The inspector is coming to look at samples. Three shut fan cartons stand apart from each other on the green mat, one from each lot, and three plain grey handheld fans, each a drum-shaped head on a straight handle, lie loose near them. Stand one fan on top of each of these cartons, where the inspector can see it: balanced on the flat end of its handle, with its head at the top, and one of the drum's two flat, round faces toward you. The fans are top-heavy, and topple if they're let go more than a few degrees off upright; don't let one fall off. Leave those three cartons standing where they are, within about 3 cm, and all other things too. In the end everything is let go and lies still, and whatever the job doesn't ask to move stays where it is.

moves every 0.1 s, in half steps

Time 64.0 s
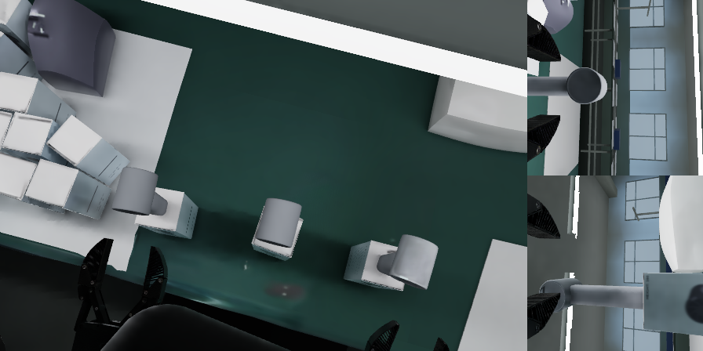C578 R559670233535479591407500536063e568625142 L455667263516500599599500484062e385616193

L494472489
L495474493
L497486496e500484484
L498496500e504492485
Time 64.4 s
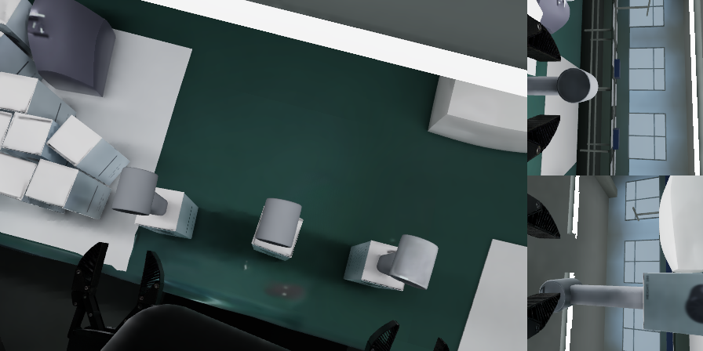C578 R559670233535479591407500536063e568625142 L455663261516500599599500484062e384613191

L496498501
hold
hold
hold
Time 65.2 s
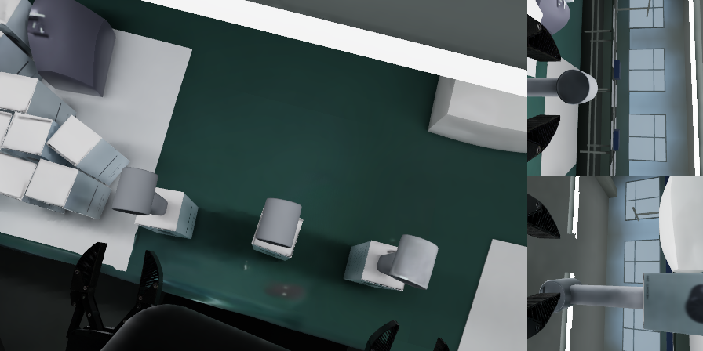C578 R559670233535479591407500536063e568625142 L455663261516500599599500484062e384612190

hold
hold
hold
hold
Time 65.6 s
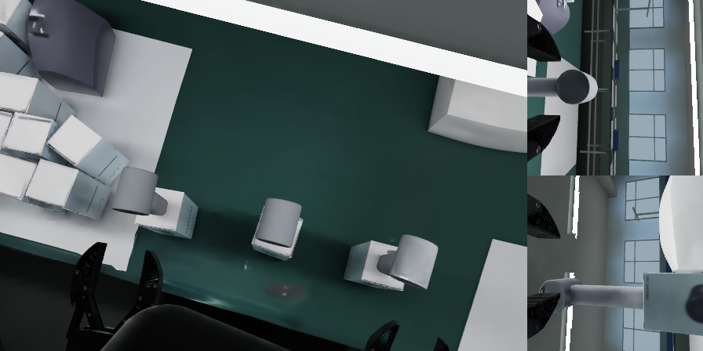C578 R559670233535479591407500536063e568625142 L455663261516500599599500484062e384612190

done
